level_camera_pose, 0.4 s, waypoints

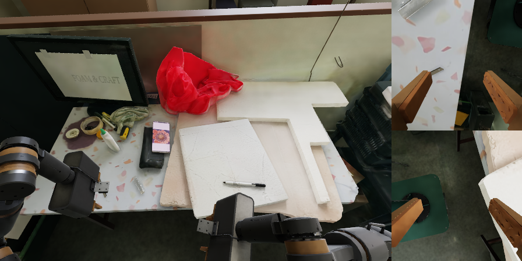R 16 543 83, -45 89 10, 23 0 97, 63. L -302 555 182, 8 100 2, 14 1 -99, 49. Base. Camera 646, -2 79 61, 100 3 0
R504636271455589510523500597063 L424639295508600502514501401049 B500500500

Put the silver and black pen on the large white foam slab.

R504636271455589510523500597062 L424639295508600502514501401048 B514485504
